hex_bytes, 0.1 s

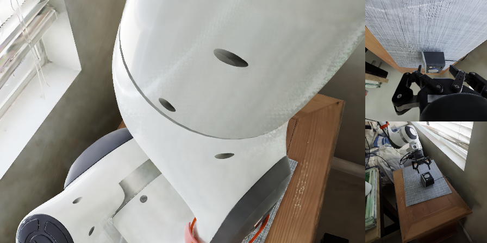R -46 671 365, 23 76 60, -94 3 33, 87. Camera 748, 0 80 60, 100 0 0

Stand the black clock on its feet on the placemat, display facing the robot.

79D8047957F98907FF000
